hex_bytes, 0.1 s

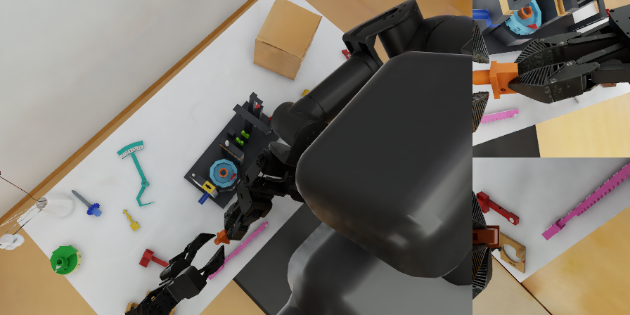R -22 859 -21, -44 68 -58, 21 -55 -81, 16. L -50 870 -45, 52 67 53, 62 13 -77, 31. Camera 1049, 0 98 20, 100 0 0

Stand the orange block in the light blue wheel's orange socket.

83E7D87418607F28E6FD7809802744800800800ACD
